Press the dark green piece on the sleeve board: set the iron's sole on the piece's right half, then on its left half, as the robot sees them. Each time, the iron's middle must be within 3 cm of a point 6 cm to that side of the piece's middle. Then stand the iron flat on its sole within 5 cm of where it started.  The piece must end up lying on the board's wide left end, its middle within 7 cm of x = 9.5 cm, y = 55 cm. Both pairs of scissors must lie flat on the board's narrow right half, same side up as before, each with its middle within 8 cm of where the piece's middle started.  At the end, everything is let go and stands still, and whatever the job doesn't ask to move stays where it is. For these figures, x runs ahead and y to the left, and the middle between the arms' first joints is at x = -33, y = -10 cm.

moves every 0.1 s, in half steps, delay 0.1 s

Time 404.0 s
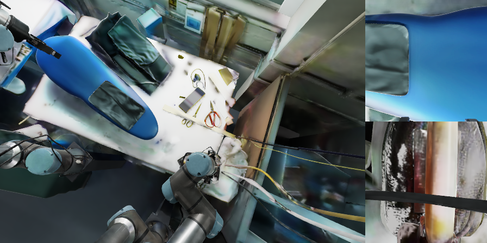C576 R535712246529596495518500598074 L360663367535594496423531556050

R463520509507500537500
R463522509507500537500
R471518506504500530500
R476520505503500524500
R482520504502500518500
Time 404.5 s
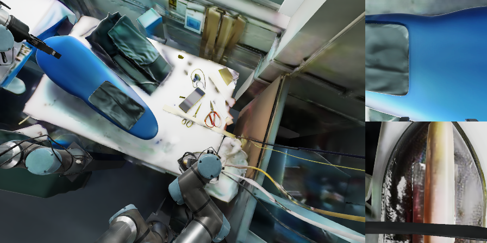C576 R530716247511599498518500598074 L360663367535594496423531556050

R486522504502500514500
R488524504502500512500
R488522504501500510500
R490522501501498508500
R490520501501498508500
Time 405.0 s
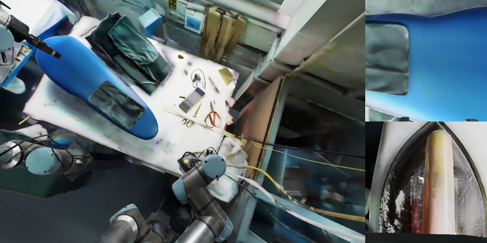C576 R528719248504600499518500598074 L360663367535594496423531556050

R490520499501498508500
R494516501
R496514501
R498514500
R498514498
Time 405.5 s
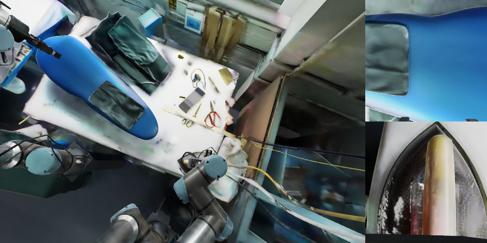C576 R526721248500600500517500598074 L360663367535594496423531556050

R500512500
R500512498
R500512500
R500510500
R500510500
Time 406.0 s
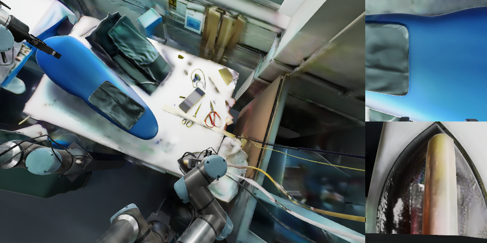C576 R526723248500600500517500598074 L360663367535594496423531556050

R500510500
R500510500
R500510500
R500510500
R500510498
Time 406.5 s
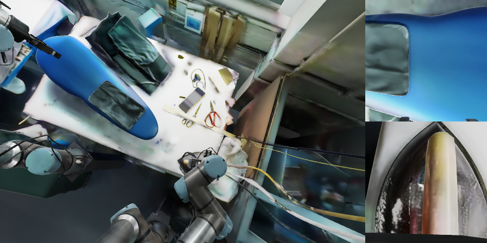C576 R526724248500600500517500598074 L360663367535594496423531556050

R498510498
R498510498
R500508500
R500506500
hold
